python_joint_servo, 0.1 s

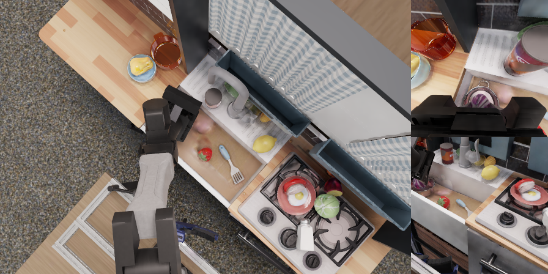R joints 47 115 56 4 16 30, 302 290 -45, 57 22 -79, 25 -96 -9, 42. Camera 267 143 879, 6 6 -100, 67 -74 0
arm.servo_j([0.824, 2.006, 0.974, 0.077, 0.271, 0.519])
arm.gripper.move(0.042)

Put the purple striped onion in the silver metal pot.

arm.servo_j([0.822, 2.030, 0.952, 0.134, 0.271, 0.516])
arm.gripper.move(0.032)
